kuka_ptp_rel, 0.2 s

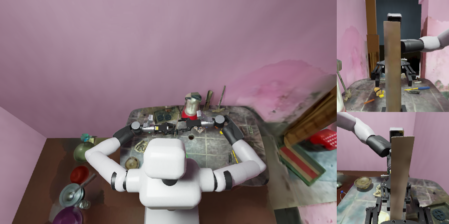R joints 34 57 -44 -94 53 1 63, 390 -66 270, 0 98 -19, 100 0 1, 59. L joints -51 47 82 -87 -63 -21 -47, 391 -26 220, 1 -100 -3, -100 -1 0, 30. Camera -165 -9 1294, 54 2 -84, 0 -100 -2

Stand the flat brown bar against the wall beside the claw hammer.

R: PTP_REL {A1 0.34, A2 -0.67, A3 -0.26, A4 0.05, A5 -0.34, A6 0.31, A7 -0.27}
R: GRIP(60.0)
L: GRIP(0.0)
